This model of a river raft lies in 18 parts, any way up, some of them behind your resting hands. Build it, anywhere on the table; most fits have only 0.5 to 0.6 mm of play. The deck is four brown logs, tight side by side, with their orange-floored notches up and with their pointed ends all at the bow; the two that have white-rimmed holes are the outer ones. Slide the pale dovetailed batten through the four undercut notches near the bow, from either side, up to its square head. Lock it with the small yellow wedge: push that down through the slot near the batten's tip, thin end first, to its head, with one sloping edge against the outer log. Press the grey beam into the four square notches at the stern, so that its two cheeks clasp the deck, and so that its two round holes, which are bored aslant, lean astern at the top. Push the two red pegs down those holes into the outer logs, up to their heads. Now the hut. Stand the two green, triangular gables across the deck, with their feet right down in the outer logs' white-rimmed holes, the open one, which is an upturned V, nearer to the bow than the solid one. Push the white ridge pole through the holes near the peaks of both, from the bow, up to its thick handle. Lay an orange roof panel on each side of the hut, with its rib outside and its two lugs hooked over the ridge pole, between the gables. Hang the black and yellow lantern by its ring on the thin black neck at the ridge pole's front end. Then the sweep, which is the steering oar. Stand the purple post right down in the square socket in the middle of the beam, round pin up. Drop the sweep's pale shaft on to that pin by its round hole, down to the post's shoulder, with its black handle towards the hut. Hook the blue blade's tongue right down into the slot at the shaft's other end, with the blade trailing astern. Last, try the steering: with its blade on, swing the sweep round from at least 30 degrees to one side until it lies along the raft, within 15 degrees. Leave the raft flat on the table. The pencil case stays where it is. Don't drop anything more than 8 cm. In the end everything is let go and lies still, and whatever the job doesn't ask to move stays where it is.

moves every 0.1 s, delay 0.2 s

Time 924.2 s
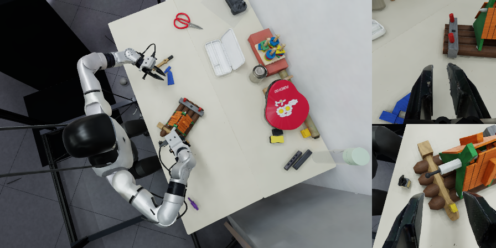C579 R482731275470575559584492554042e480679205 L472731347582538457453501412016e402688343

R474521487511508508500
R479519487509507507500
R480519493509505506500
R482521495509505506500
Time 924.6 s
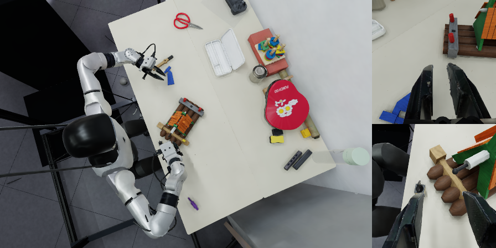C579 R475736271470565570590494544042e474682198 L472731347582538457453501412016e402688343

R483525492507506507500
R487517495506504504500
R489515497504503503500
R489514498503502504500
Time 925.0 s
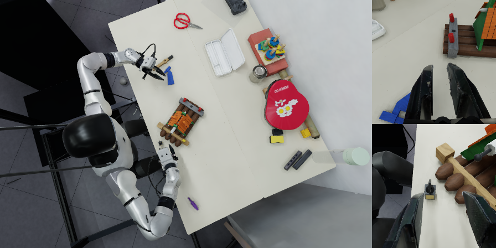C579 R472742269472556578593495537042e472685196 L472731347582538457453501412016e402688343

R489515499503502504500
R490513498502501504500
R491512498502501503500
R491510498501501503500
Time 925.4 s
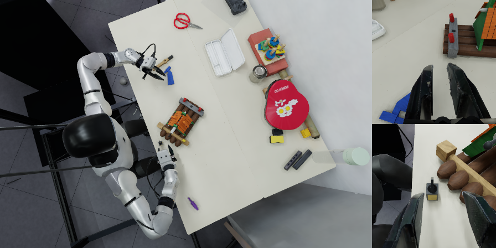C579 R471746270474552581594496534042e473689196 L472731347582538457453501412016e402688343

R490511498501501503500
R489510498501501504500e496511497
R490508498501500503500e496509497
R493503498
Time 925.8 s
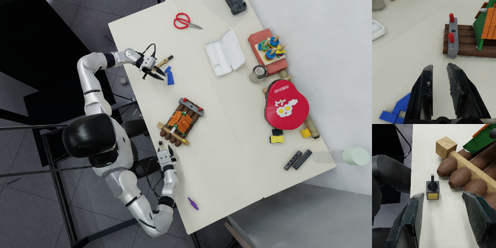C579 R470749270474550583595497531042e473691196 L472731347582538457453501412016e402688343

R494501499
R492501498
R492502498
R492502498
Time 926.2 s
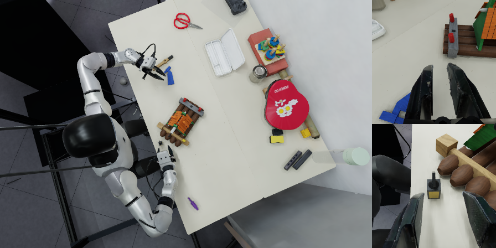C579 R470750270475550583595496530042e472693196 L472731347582538457453501412016e402688343

R492501499
R494501499
R496501499
R499501499
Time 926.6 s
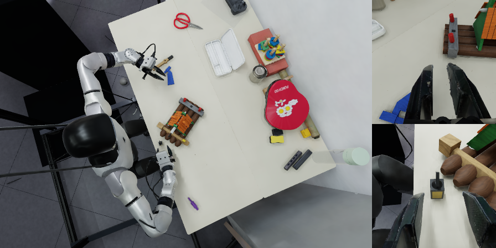C579 R469750270474549583595497532042e472693196 L472731347582538457453501412016e402688343

hold
hold
R498509507500500500495
R495518514500500500495
R495523515
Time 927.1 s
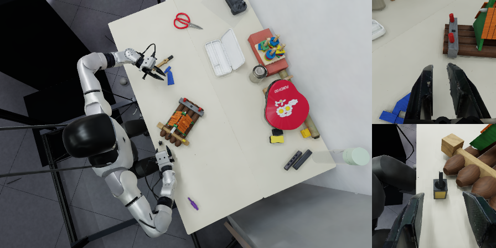C579 R468750270473549583595498532041e473695196 L472731347582538457453501412016e402688343

R498523511
R500517507
R500513505
R501508502499500500470
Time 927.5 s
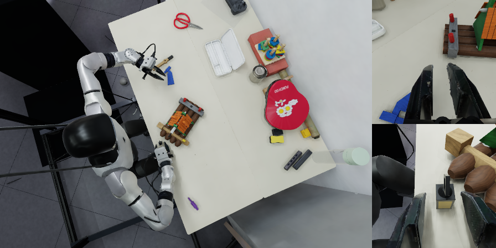C579 R465757275472548583595498532038e474701199 L472731347582538457453501412016e402688343

R501504501499500500470
R501502500499500500482
R500501500500500500490
R500501500500500500490
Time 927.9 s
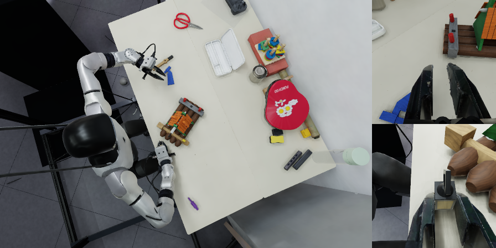C579 R466759276473549583595498532018e475702200 L472731347582538457453501412016e402688343

R500501500500500500490
R500497500
R500493500
R500482500
R500472501
R500477502
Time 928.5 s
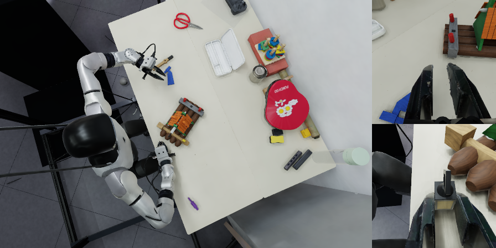C579 R466757275473550582595498532018e475701200 L472731347582538457453501412016e402688343

R498488503
R498496503
R500497503
R500497503
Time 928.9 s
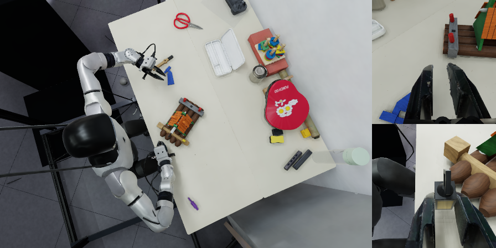C579 R466753275473550582595498532018e475697199 L472731347582538457453501412016e402688343

R500497503
R501497502
R501498501
hold
hold
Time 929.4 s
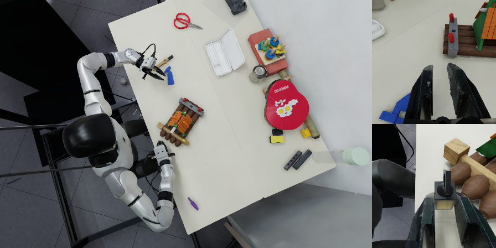C579 R466752276473549583595498532018e475697199 L472731347582538457453501412016e402689343

hold
R501494500500495500490 L507501491496505496500
R502489500500490500490 L512502481493510492500
R504489500500487500490 L517503471491513490500
R506492499499486500490 L518502467492512489500
R507495499499487500490 L517501467493511490500
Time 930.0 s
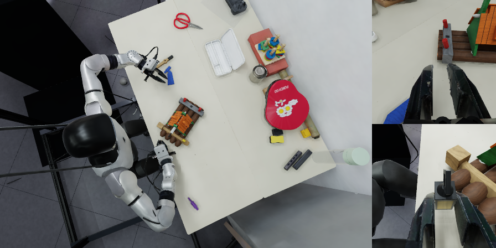C579 R466749276465549580591498542019e476696200 L475732341580529447446498416016e404694343

R508495499500488500490 L505501465495509492500
R508496500500488500490 L495500463496508493500
R509495500500488499490 L489500458495509493500
R508497500500492499490 L493499468496507494500
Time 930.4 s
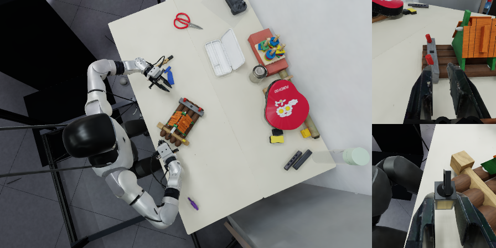C579 R467747276451549572583499556019e478696203 L477733330576518438437498422016e406701343

R509497500500492499490 L488499469496506495500
R509497501500491500490 L482500467496505495500
R511496503500489499490 L477500461495507495500
R510497501500492499490 L485498471496505495500
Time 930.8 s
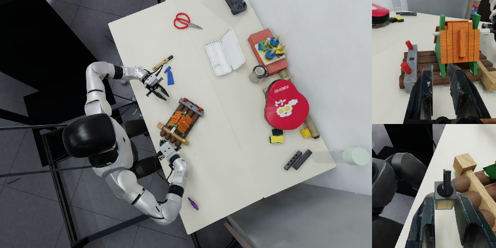C579 R468746276442549565575499567019e481697206 L473734320573511432432498427016e403702342

R510497502500492499490 L483498471496506495500
R510497502500491499490 L480499470496505495500
R510496504501491499490 L478499467495506495500
R510497503501493499490 L481498471496506496500
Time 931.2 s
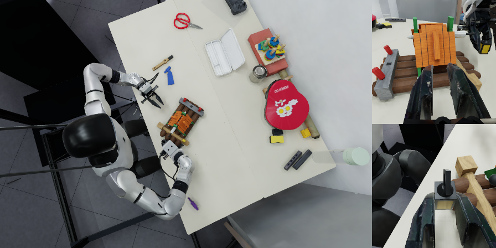C579 R469745276434549557565499576019e483698210 L466735311570505429428499430016e401703342

R509497502501496499490 L488498480496504497500
R509497504501497499490 L489499483496504497500e494508496
R509497506 L490499483496504497500
R509498508501498499490 L491498484496505496500
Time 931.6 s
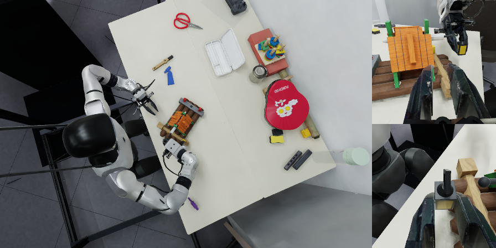C579 R471745277430549552559499581019e484699214 L462735304567501426426500433016e399704340

R509498506 L493497486497505496500
R508498506500499499490 L493498487497504497500
R508497505 L493500489497503498500
R508497506501499499490 L493499489497503498500
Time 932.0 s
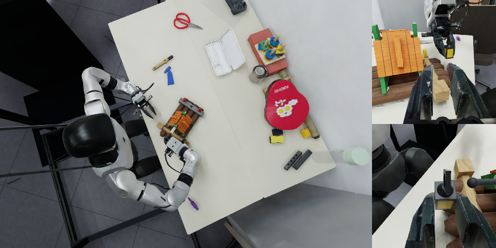C579 R472745278428549550556499583019e485700217 L459734300564496423423501436016e398707339

R508497505 L493499489497503499500
R507497505 L493500489497503499500
R506497504 L495499491497502500500
R505497504 L496499493497501500500
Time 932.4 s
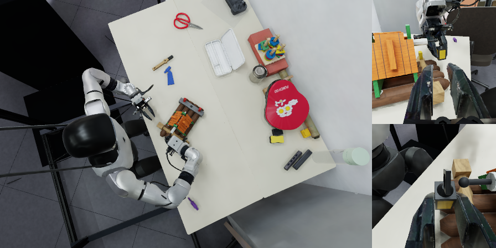C579 R473745279427549548555499583019e485701218 L458734298562494422422502438016e397708339

R505497503 L497500495
R505497503 L497499495
R505497503 L497499495
R503498502 L497499495
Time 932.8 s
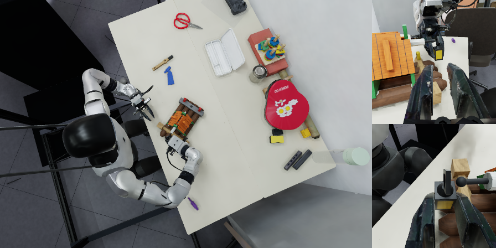C579 R474745280428549549555499583019e486701218 L457735298562494422422502438016e397708339

R502499501 L498499496
L499499497
hold
hold
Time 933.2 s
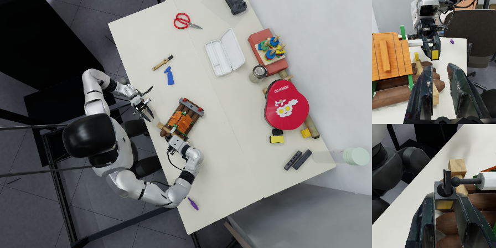C579 R474744280428549549556498583019e486701219 L457734297561493421421501439016e397708339

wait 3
R499500500500499500490
R501500502
R503500505
R505500506
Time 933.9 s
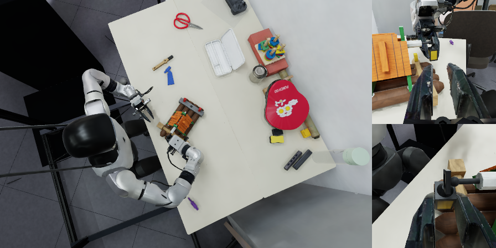C579 R474744280428549549555498583019e486701219 L457734297561492421421501439016e397709339

R505500507
R505500506
R505500506
R506500506
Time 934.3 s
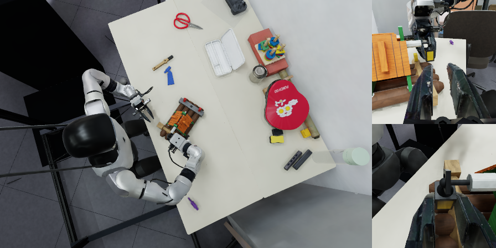C579 R476744283428549549555498584019e486701222 L457734297561492421421500439016e397709339

R506500506
R504503504
R503505501
R501504500
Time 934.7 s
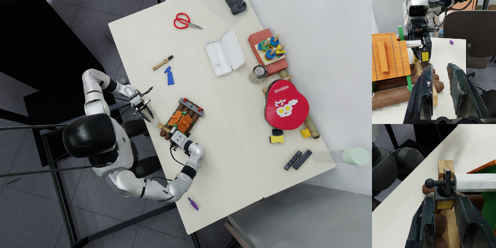C579 R477744285428549549555498584019e487702224 L457734297561492421421500439016e397709339

R500503499
R499503498
R499503498
R499503499
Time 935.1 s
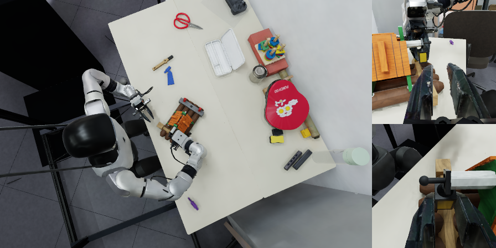C579 R478745285428549549555497583019e486703225 L457734297561492421421500439016e397709339

R500502499
hold
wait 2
R500501499499500500514
R500501499499500500510
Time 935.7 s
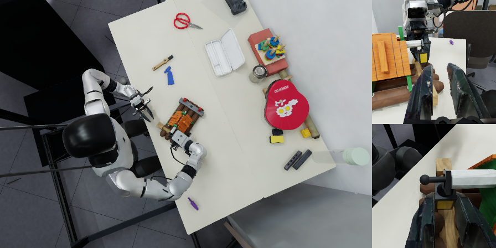C579 R477745285428549549555498583019e486703225 L457734297561492421421500439016e397709339

R500500500499500500507
hold
hold
hold
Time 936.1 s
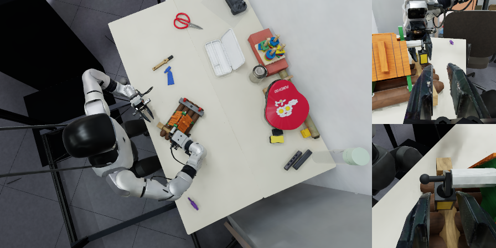C579 R477746285428549549555499583028e486703225 L457734297561492421421500439016e397709339

R503497498
R507495495
R512492493
R514489493
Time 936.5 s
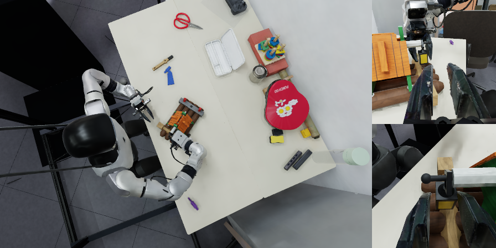C579 R478745284427550547554500584028e487703225 L457734297561492421421500439016e397709339

R514488495
R510491497
R508492498
R507493498
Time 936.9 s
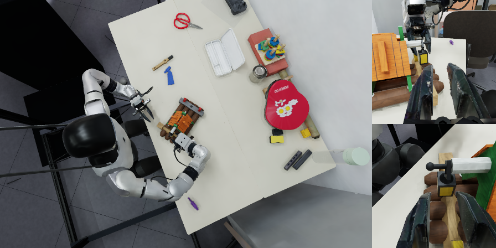C579 R482743281428550547554500584028e487702224 L457734297561492421421500439016e397709339

R508492498
R509492498
R509492498
R508493498
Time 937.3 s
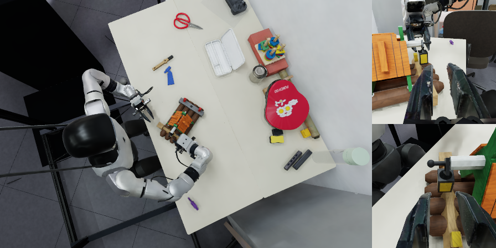C579 R483742280427550547554500584028e487701224 L457734297561492421421500439016e397709339

R505495500e502494503
R503496501e502494502
R502498500
R502499500
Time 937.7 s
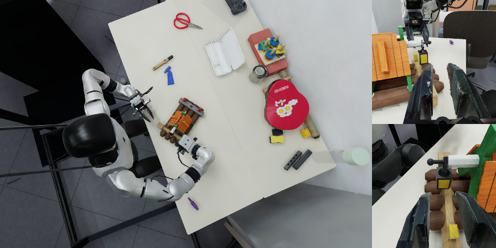C579 R485740279427550547554499584028e487700225 L457734297561492421421500439016e397709339

R503498501
R502498501
hold
hold
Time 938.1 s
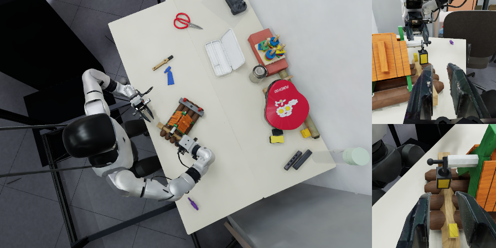C579 R485740279427550548555499584028e487700225 L457734297561492421421500439016e397709339

hold
hold
hold
R503501490496501495512 L503499510503497503500
R505502480491503489512 L506499520506493506500
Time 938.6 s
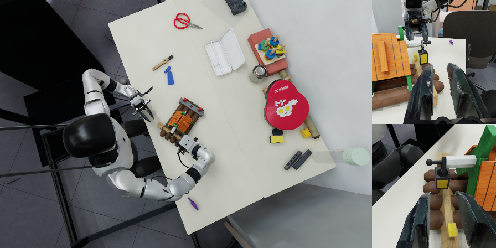C579 R485740279428549548555499584028e487698223 L457734297561492421421500439016e397707339

R507504468487504486507 L510498532507490508500
R504506464486502488500 L514495539506489507500
R502506469489501491500 L514495535505490506500
R504505468490501491500 L514495536505491505500
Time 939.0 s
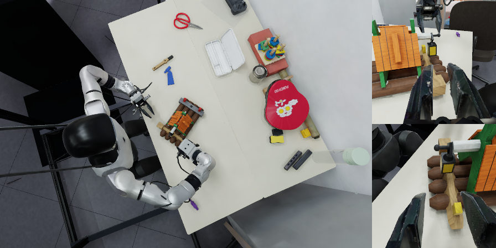C579 R489740270439564546560499580039e486692217 L459734305567504426426499433016e397702340

R506505464490502490500 L514495539505491505500
R507504461490502490500 L514495542506491505500
R507504460490502491500 L514495544506491505500
R508505459490501491500 L515495545506491505500
